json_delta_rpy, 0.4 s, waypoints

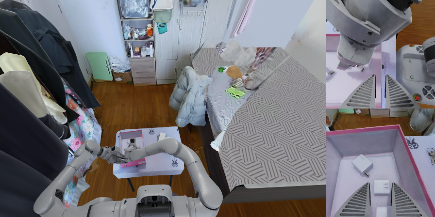R 549 176 58, 58 1 -82, 2 -100 0, 49. L 412 238 111, 8 -57 -82, -99 -13 0, 23. Camera -120 -16 1281, 68 -4 -73, -4 -100 1

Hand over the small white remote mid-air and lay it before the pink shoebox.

{"right": {"position": {"x": -3.1, "y": -22.9, "z": 108.9}, "rotation": {"roll": 0.2, "pitch": 0.8, "yaw": -1.0}, "grip": 0.42}, "left": {"position": {"x": -0.4, "y": 7.2, "z": 24.0}, "rotation": {"roll": -0.1, "pitch": -0.2, "yaw": 0.1}, "grip": 0.25}}
